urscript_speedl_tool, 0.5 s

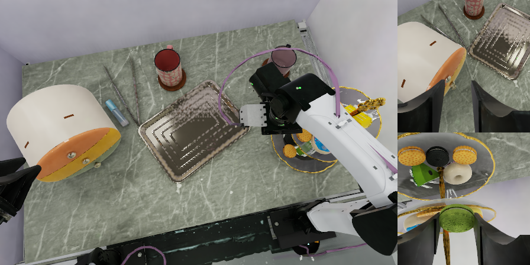R 269 604 200, 28 95 14, -4 -14 99, 40. L -306 386 42, 32 42 85, 93 0 -36, 34. Camera 761, 0 97 26, 100 0 0

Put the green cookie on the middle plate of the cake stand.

speedl(in_tool([-0.003, -0.005, 0.007, 0.01, -0.01, -0.01]), a=5) # right
rq_move(159) # right
speedl(in_tool([0.000, 0.000, 0.000, 0.00, 0.00, 0.00]), a=5) # left
rq_move(153) # left
